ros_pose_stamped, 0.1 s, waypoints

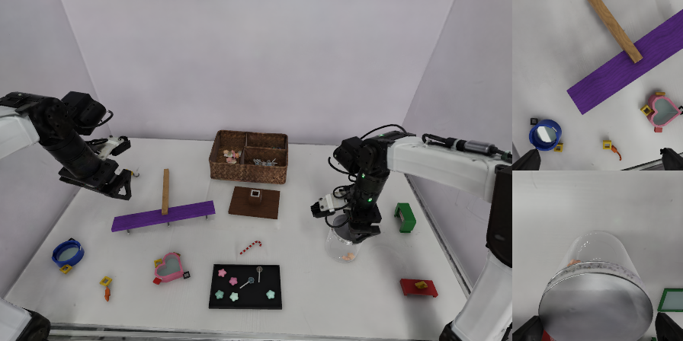R 291 -256 111, 2 0 -100, 100 0 2, 86. L 299 325 208, 24 -8 -97, -33 -94 0, 93. Camera -163 -11 691, 75 0 -67, 2 -100 2
right_pose: {position: {x: 0.2907, y: -0.2559, z: 0.1111}, orientation: {x: 0.708, y: 0.706, z: 0.007, w: 0.005}}
right_gripper: {position: 0.0857}
left_pose: {position: {x: 0.2988, y: 0.3250, z: 0.2085}, orientation: {x: 0.978, y: -0.168, z: 0.126, w: 0.022}}
left_gripper: {position: 0.0930}

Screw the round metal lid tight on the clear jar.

right_pose: {position: {x: 0.2877, y: -0.2574, z: 0.1056}, orientation: {x: 0.708, y: 0.707, z: -0.006, w: -0.002}}
right_gripper: {position: 0.0930}
left_pose: {position: {x: 0.2984, y: 0.3248, z: 0.2086}, orientation: {x: 0.978, y: -0.167, z: 0.125, w: 0.021}}
